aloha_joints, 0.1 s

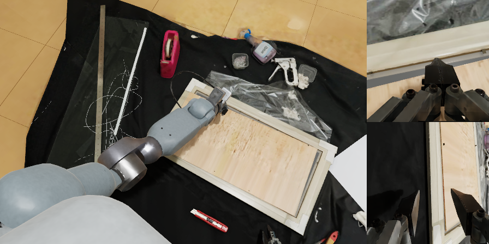R joints -80 52 1 77 -57 16 10, 347 -190 65, 67 51 -54, 57 11 81, 39. L joints 33 -84 -18 -34 -11 22 -1, 683 226 48, 66 0 -75, -3 -100 -3, 0. Camera 111 -2 1187, 31 25 -92, 62 -78 0
[0.569, -1.469, -0.322, -0.597, -0.185, 0.379, -0.017, 0.00, -1.392, 0.907, 0.011, 1.349, -0.986, 0.279, 0.174, 0.39]

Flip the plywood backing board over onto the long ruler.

[0.532, -1.470, -0.303, -0.541, -0.230, 0.384, -0.034, 0.00, -1.384, 0.920, 0.007, 1.321, -0.988, 0.287, 0.190, 0.39]
